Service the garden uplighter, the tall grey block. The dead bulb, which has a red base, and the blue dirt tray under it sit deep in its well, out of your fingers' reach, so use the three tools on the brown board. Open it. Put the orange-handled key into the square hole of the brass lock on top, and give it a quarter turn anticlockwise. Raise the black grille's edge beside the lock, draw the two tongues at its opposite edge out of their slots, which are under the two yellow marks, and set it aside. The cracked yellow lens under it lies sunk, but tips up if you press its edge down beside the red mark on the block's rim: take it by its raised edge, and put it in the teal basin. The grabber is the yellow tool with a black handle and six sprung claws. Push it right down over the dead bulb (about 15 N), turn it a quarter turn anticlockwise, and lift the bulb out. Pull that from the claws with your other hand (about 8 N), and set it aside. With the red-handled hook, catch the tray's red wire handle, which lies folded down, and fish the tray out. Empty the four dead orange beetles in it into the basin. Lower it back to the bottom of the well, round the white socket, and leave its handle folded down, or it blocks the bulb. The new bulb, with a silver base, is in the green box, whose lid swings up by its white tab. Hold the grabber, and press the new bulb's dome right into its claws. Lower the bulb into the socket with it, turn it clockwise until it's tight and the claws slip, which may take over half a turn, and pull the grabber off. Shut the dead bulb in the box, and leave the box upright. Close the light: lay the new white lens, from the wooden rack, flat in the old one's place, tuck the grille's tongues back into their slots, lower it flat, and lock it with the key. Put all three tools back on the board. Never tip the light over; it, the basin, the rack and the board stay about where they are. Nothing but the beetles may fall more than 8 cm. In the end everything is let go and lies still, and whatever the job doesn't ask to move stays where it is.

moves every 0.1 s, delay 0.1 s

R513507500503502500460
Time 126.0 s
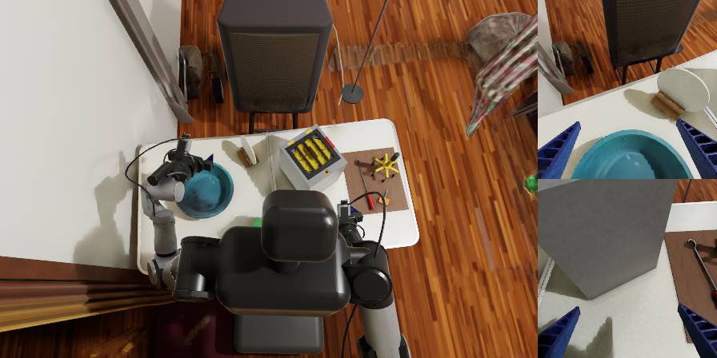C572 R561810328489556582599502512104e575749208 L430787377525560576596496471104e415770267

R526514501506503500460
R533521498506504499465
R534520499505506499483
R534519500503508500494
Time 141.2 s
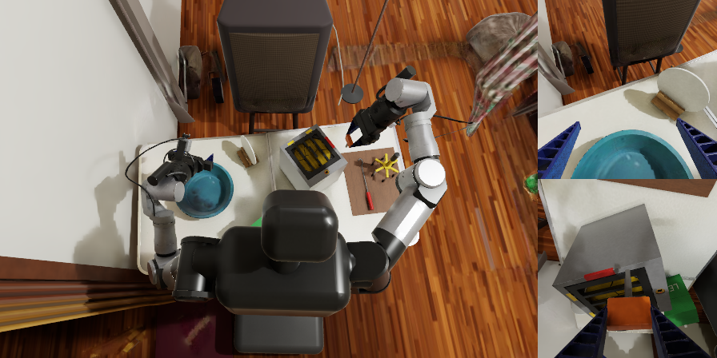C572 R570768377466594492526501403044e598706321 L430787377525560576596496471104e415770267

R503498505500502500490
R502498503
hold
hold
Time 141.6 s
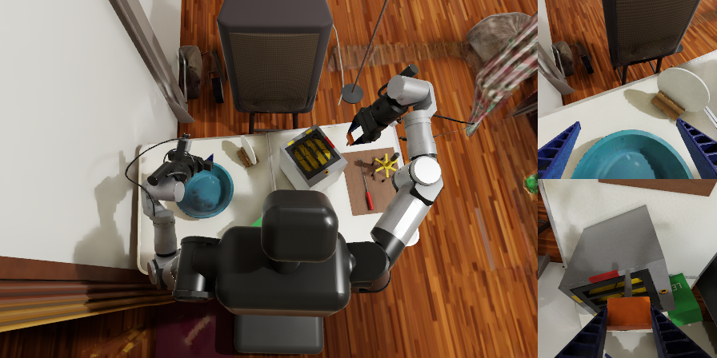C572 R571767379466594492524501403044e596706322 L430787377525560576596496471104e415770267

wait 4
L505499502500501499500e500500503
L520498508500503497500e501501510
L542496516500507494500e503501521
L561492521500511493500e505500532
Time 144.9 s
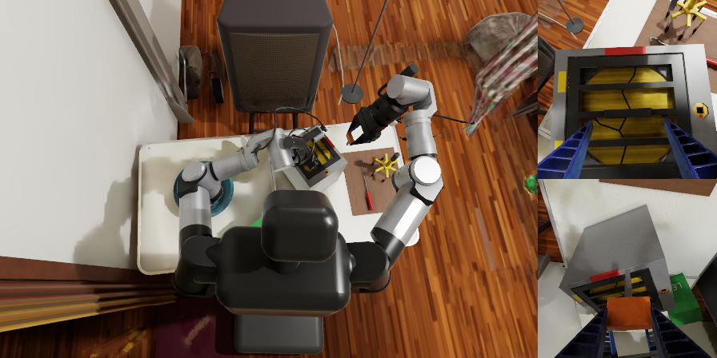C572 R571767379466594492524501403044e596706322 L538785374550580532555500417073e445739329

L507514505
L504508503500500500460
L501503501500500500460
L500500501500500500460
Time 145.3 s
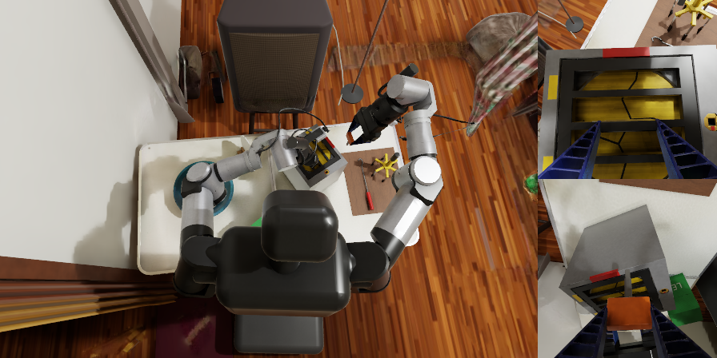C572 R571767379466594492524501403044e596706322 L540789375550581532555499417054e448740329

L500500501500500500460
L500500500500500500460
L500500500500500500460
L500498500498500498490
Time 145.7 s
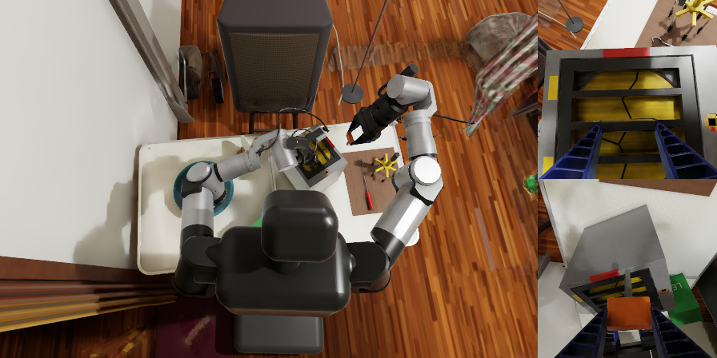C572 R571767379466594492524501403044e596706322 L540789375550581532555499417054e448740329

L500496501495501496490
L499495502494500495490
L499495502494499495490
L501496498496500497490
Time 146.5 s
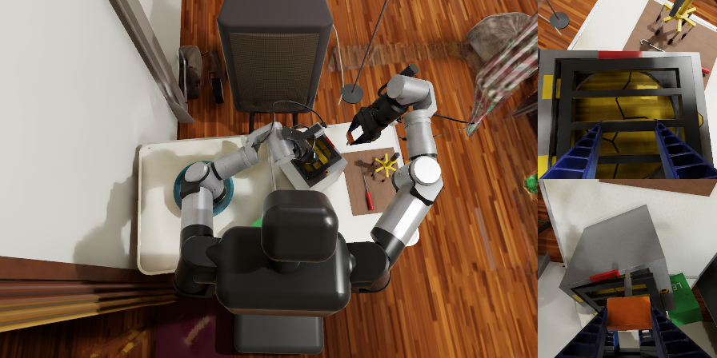C572 R571767379466594492524501403044e596706322 L541785373554580524554488417054e447739329

L501473499
L501481501
L501492501
hold
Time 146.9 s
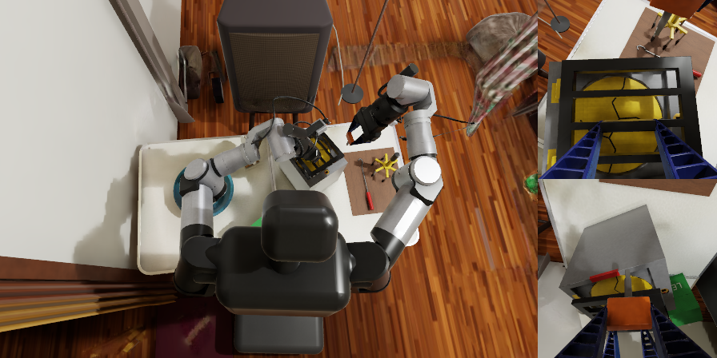C572 R571767379466594492524501403044e596706322 L541778373555580524554488417054e447736331

hold
hold
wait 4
L487495495501499500490
L474489490503499501490
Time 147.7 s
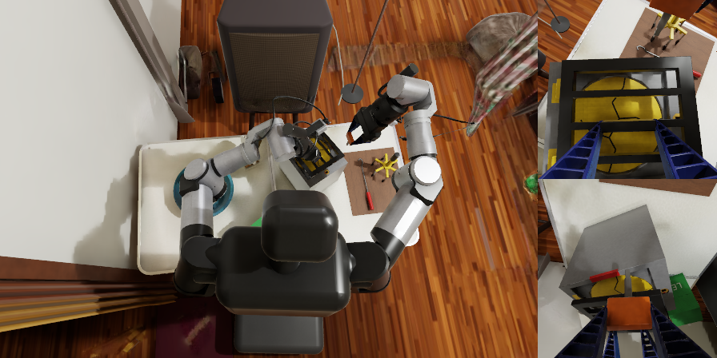C572 R571767379466594492524501403044e596706322 L540777372555580525554488417054e446736331

L472489489504500502490
L473495486503500502490
L470500485
L468503485502500501490
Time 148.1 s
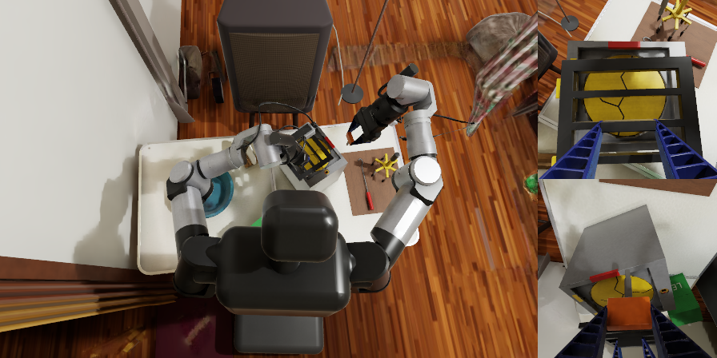C572 R571767379466594492524501403044e596706322 L528773368553580529556493417054e435736329

L479502490
L479504489
L473505486501500501490
L468507485
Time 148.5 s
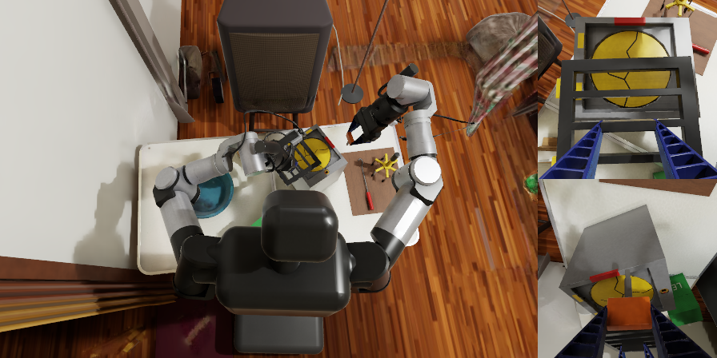C572 R571767379466594492524501403044e596706322 L517774363552580530556495417054e425737325

L480505489
L481509490
L476513486501501501490
L470516484
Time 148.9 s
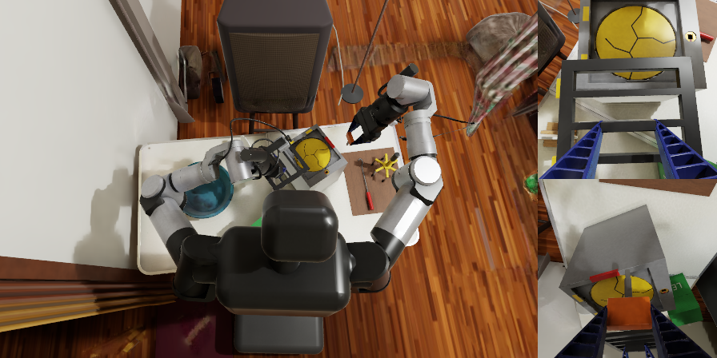C572 R571767379466594492524501403044e596706322 L505779358551580531556497417054e413739318

L482510490
L486517493
L485525492501500500490
L481532489
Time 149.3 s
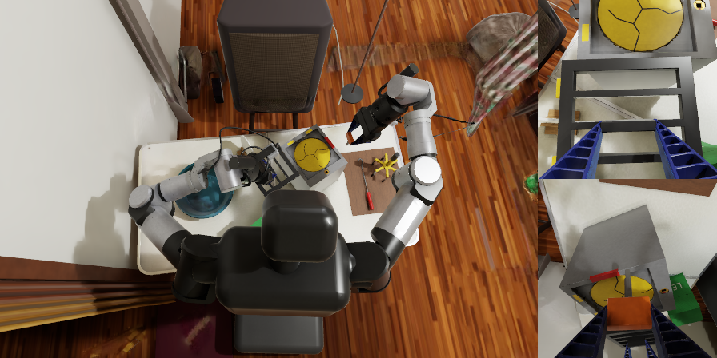C572 R571767379466594492524501403044e596706322 L497785355550580532556498417054e405740310

L489521491
L494523495499500501490
L496531498
L495539496499500501490
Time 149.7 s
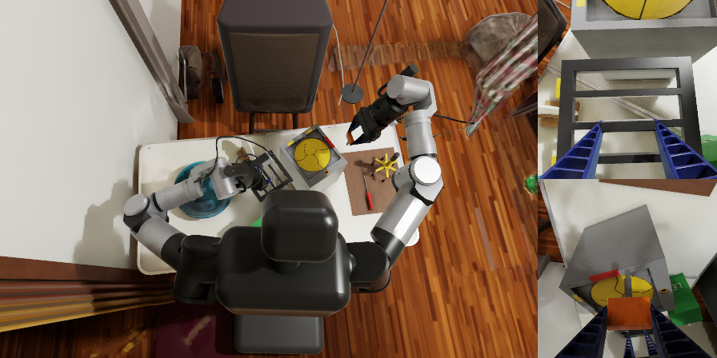C572 R571767379466594492524501403044e596706322 L494794354550580532555499417054e402743304

L496526497
L499526498
L501532502
L501539499499500501490
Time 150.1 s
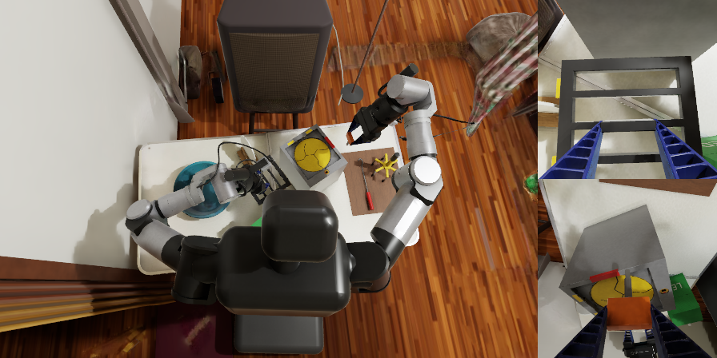C572 R571767379466594492524501403044e596706322 L493806354550580533555500417054e402748300

L500526499
L501526499
L502533503
L502540500
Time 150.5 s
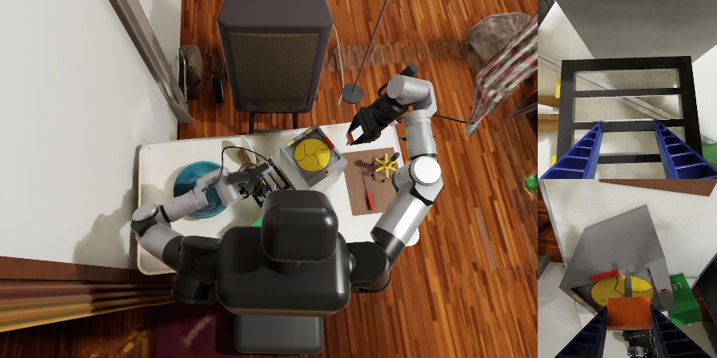C572 R571767379466594492524501403044e596706322 L494820354549581533555500417054e405753298

L501526500
L501526500500500501490
L502532502
L502539499
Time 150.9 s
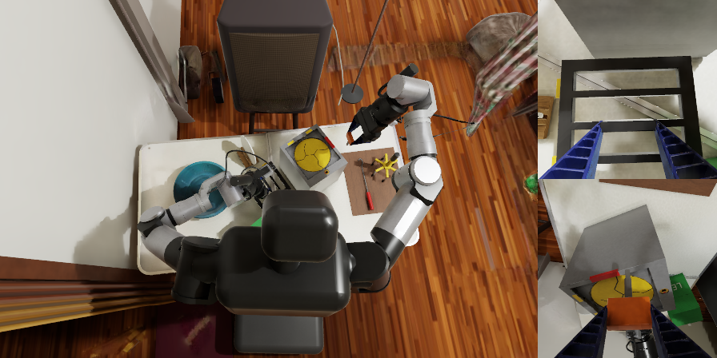C572 R571767379466594492524501403044e596706322 L494829355549581533555501417054e409757297

L500527500499500502490
L499520499
L501519500
L501519499
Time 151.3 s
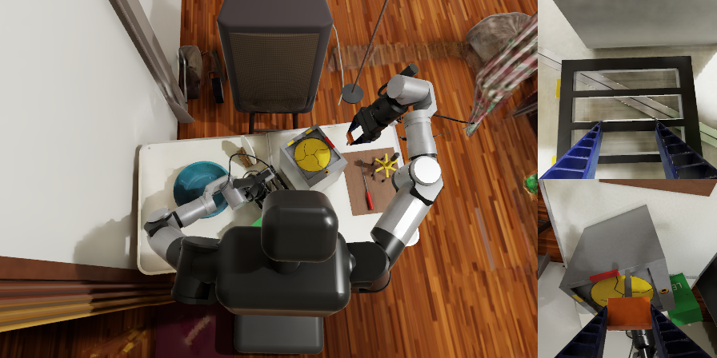C572 R571767379466594492524501403044e596706322 L495840356548582533555501417054e412761296

L500517498
L499510498500500500519
L500505498500500500519
L500502499500500500516
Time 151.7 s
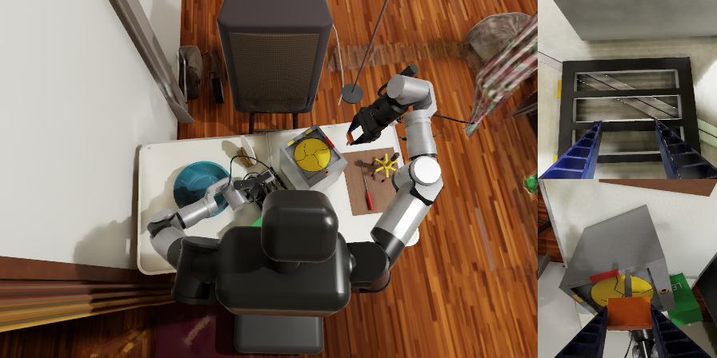C572 R571767379466594492524501403044e596706322 L495845356548582533555501417063e414762296

L500502498
L500502498
L500502498
L500502499
L497490496
L493479494
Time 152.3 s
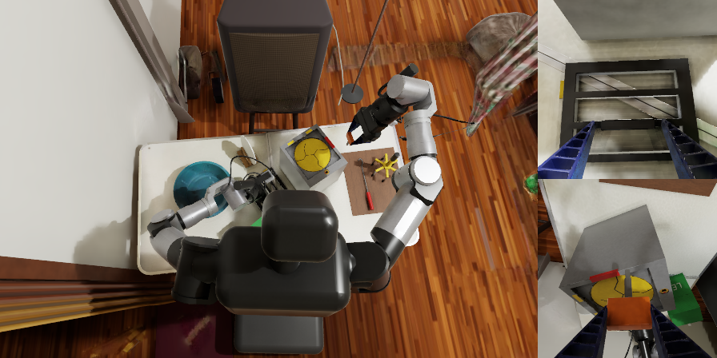C572 R571767379466594492524501403044e596706322 L495844355548582533555501417072e414762295

L492474494
L493474493
L496484495
L499495498
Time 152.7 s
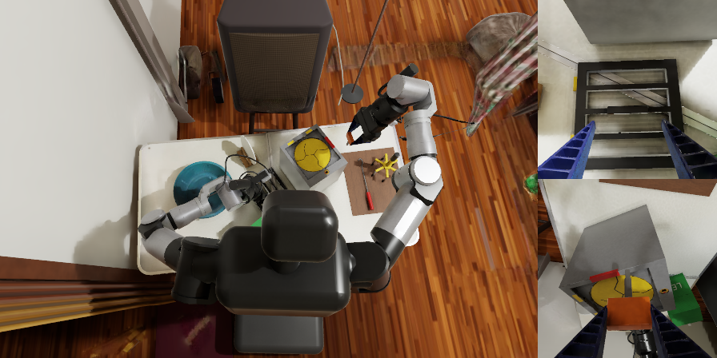C572 R571767379466594492524501403044e596706322 L491834353548581533555501417072e408758294

L500501498
L500502498
L500502498
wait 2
L502491500497495496500
L504481500494490491500
L506475504493489489460
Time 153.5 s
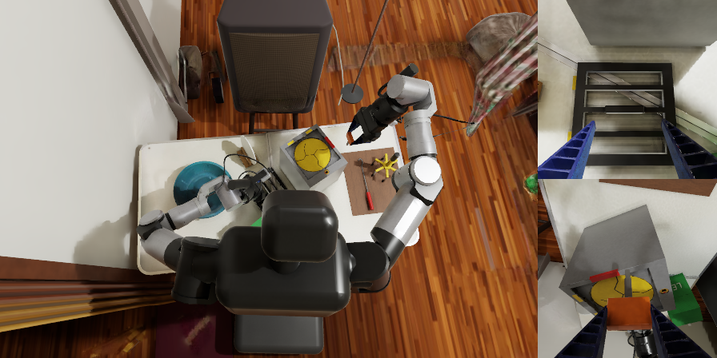C572 R571767379466594492524501403044e596706322 L492830353551580532561493421072e407758294

L508475504492489489460
L511474506493488489466
L512474506493488489485
L514474504492489488495
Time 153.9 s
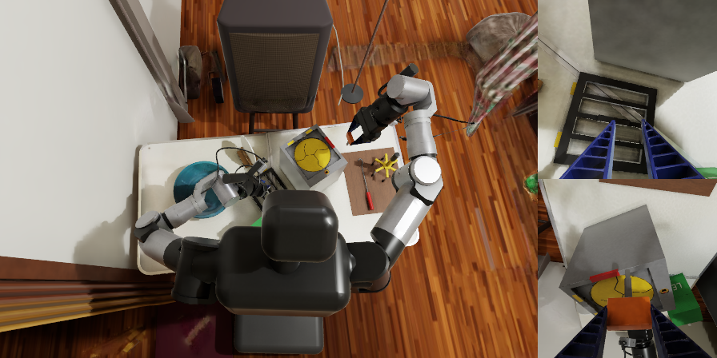C572 R571767379466594492524501403044e596706323 L496821354556576532571476433027e406757293

L514473505492489488500
Re499494500 L514474505492488488500
Re499493500 L515474506492488488500
R490503503500508499490 L515474505492489488500
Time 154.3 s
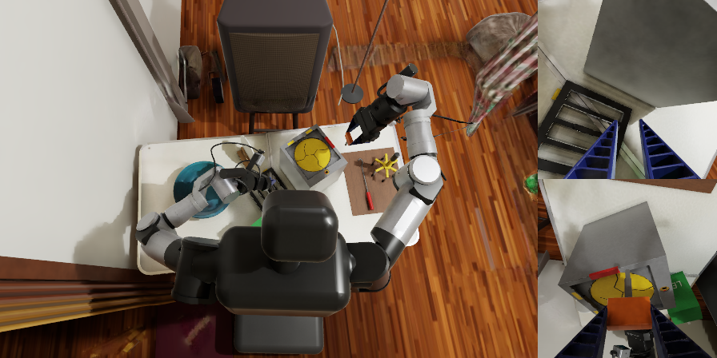C572 R570767379465593492524501403044e596705322 L502811356563570533575455451025e407758293

R473505505500514500490 L514474505493489488500
R479505501500507500490 L508484503496494493500
R479505501501507500490 L509484503495494493500
R472506505501514500490 L512478504493490490500
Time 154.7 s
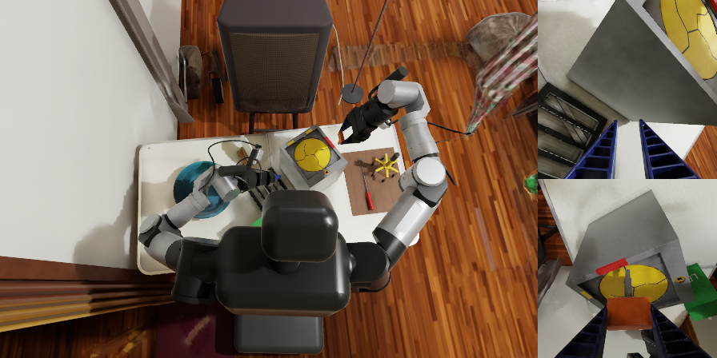C572 R562768381465594497510501400044e599704320 L507802357568565535574441467025e409760292

R479505500500508500490 L509483503496494493500
R486510499500506500490 L508484503496494493500
R485517503500510500490 L512478505493490489500
R489521500500507500490 L515474505492489487500
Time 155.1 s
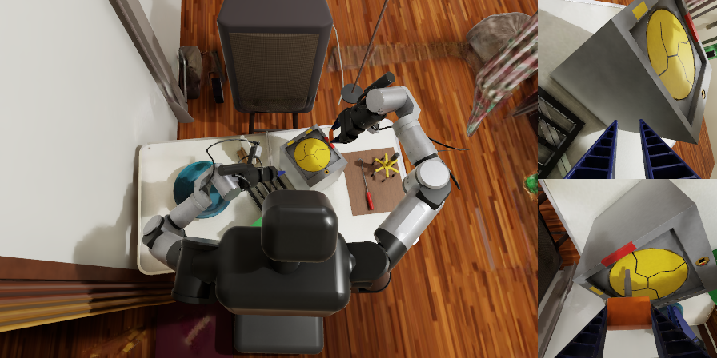C572 R553771383465593504494502400044e601705319 L511795358571560537569429482025e412763292

R497522499 L514475505492489488500
R502517498 L514476506492489488500
R501512499 L513479505493490489500
R500506500 L508488503496494493500
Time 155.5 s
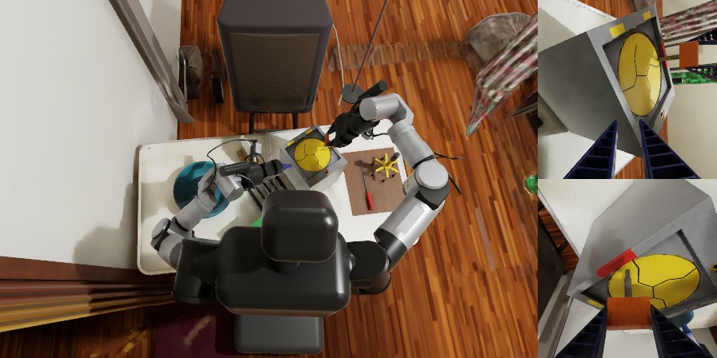C572 R552778383465594505490502401044e602707318 L517785360574552542556417503025e418767291

R501507500 L508490503496494493500
R501507500 L508490505494492491500
R501507499 L508491504495494493500
R501506499 L506496505497495495500
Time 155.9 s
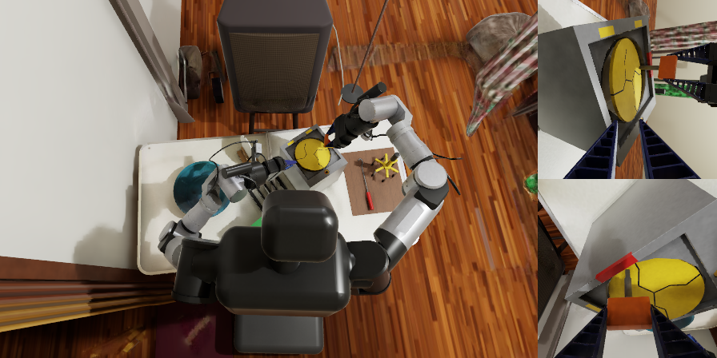C572 R552780383465593505490502401044e602708319 L521781362575548546546413515025e423770289

R501505499 L507499505498496496500
R500505499 L506502504498497497500
R500504500 L505502503498498498500
R500504499 L504502503498498498500
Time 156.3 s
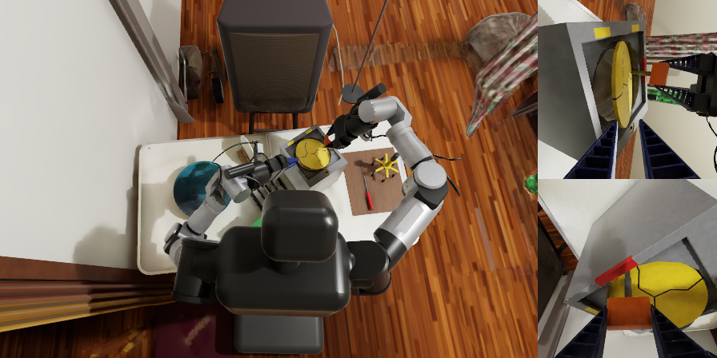C572 R552782383465593505490502401044e602709318 L523780363575545548540411521025e426772288

R501504500 L505502503498498498500
R501504499 L505501503498498497500
R501503499 L503501502
R501503499 L501501501
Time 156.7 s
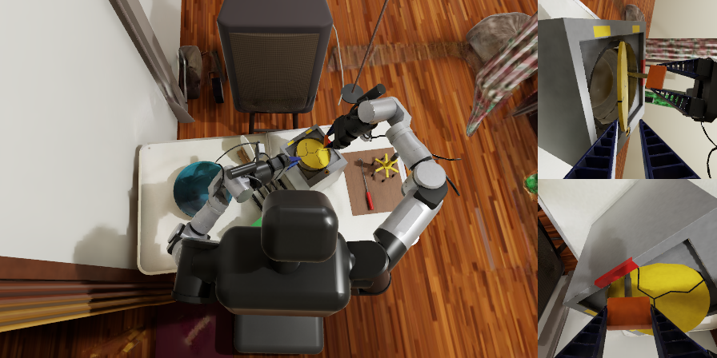C572 R552783383465593505490502401044e602709319 L525780365575544549537410524025e429773288

R501502500
R501502500
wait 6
L506506505
L512511510
L512511510
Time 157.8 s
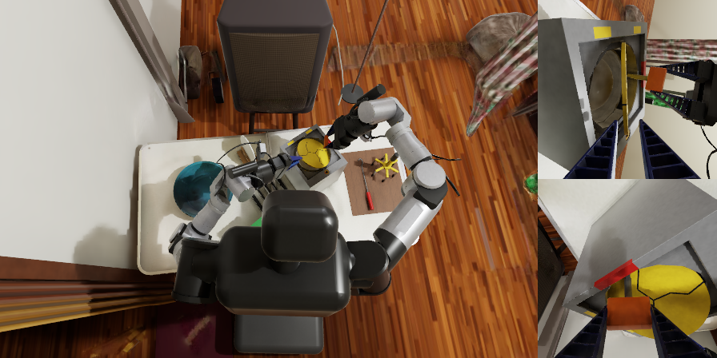C572 R552783383465593505490502401044e602710319 L527782366575544549536410525025e430773288

L510508508
L509506507
L509506506
L505504504501500500476e497497506
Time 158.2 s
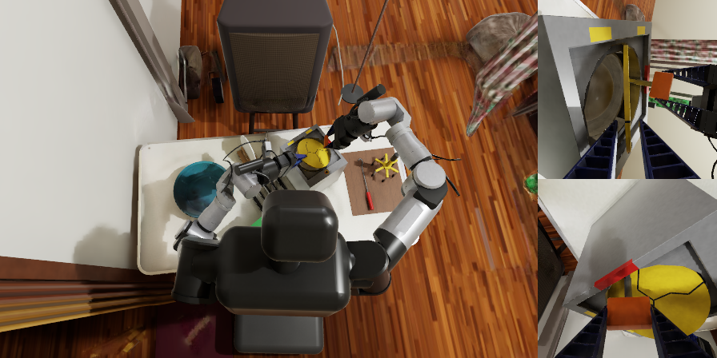C572 R552783383465593505490502401044e602710319 L532786370575544549536410525025e434773291

L501501501501500500476e494497504
L499501500500500501489
hold
hold
